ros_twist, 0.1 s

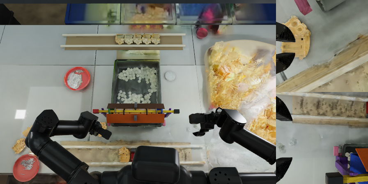R 288 -284 209, 0 26 -96, 100 0 0, 78. L 289 330 37, 0 1 -100, -87 49 1, 23. Camera 74 59 1389, 35 0 -94, 0 -100 0

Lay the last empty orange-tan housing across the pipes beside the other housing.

right_twist: {linear: {x: 0.000, y: 0.000, z: 0.000}, angular: {x: 0.00, y: 0.00, z: 0.00}}
right_gripper: {position: 0.079}
left_twist: {linear: {x: 0.001, y: 0.003, z: -0.021}, angular: {x: 0.00, y: 0.00, z: 0.00}}
left_gripper: {position: 0.023}
